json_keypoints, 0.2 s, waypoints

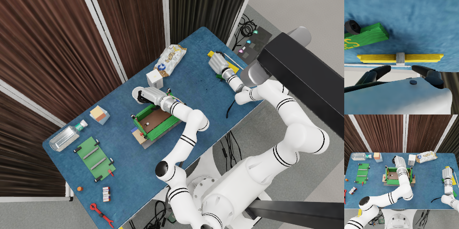R 519 -460 42, 14 -63 -77, 98 20 1, 39, tips -9 70 130, -9 130 136, -15 88 81, -33 87 76, -52 92 73. L 512 33 196, 5 37 -93, 100 -7 3, 34, tips -7 70 138, -6 126 145, 6 89 89, 23 90 84, 42 97 82. Camera 139 207 1201, 26 -21 -94, -64 -77 0
{"right": {"points": [502.7, -384.5, 134.1, 490.5, -465.8, 41.8, 548.1, -453.9, 42.5], "thumb": [-9.1, 70.0, 130.1], "index": [-8.7, 130.3, 136.2], "middle": [-15.0, 88.0, 80.7], "ring": [-32.9, 87.4, 75.9], "little": [-51.9, 92.2, 72.7]}, "left": {"points": [505.3, -11.1, 307.6, 538.4, 31.0, 196.9, 485.1, 34.9, 195.3], "thumb": [-7.2, 70.3, 138.0], "index": [-5.7, 125.8, 144.9], "middle": [5.6, 89.0, 88.8], "ring": [23.4, 90.3, 84.2], "little": [41.9, 97.1, 81.7]}}

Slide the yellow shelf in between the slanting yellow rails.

{"right": {"points": [502.1, -386.1, 131.8, 491.0, -467.3, 39.7, 546.2, -455.8, 40.2], "thumb": [-9.0, 69.5, 130.2], "index": [-8.7, 130.6, 136.2]}, "left": {"points": [504.0, 9.1, 311.1, 541.6, 52.0, 201.2, 480.9, 56.8, 199.2], "thumb": [-7.2, 70.0, 138.0], "index": [-5.7, 126.2, 145.0]}}
